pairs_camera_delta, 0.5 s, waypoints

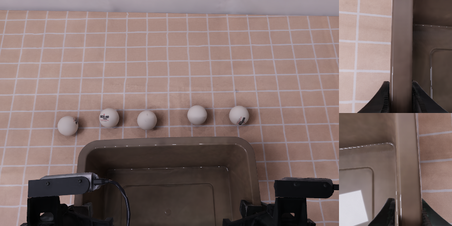R 139 160 616, -19 -15 97, 98 6 20, 14. L -146 163 611, 15 -11 98, 98 -10 -16, 15. Camera 709, 0 -40 -92

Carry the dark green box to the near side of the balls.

R: position x=+4 y=+10 z=+11 rotation rx=-1.6 ry=+1.1 rz=+0.0 grip=+31 | L: position x=-1 y=+6 z=+9 rotation rx=-1.1 ry=-0.7 rz=+0.7 grip=+31
